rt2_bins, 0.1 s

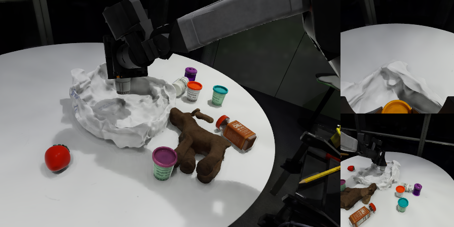R 618 116 96, 81 -41 -42, -44 -90 1, 46. Camera 201 482 360, 45 -69 -56, -78 -61 14

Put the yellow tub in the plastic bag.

0 129 128 126 128 128 127 246
